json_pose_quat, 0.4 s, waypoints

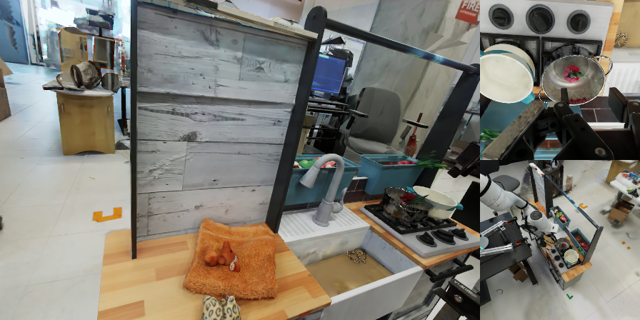R 562 -273 335, 31 1 -95, -5 100 0, 50. Camera 270 496 497, 84 -40 -37, -36 -92 16
{"arm": {"position": [0.562, -0.273, 0.335], "rotation": [0.157, -0.023, 0.987, 0.002], "gripper": 0.050}}

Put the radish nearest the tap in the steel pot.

{"done": true}
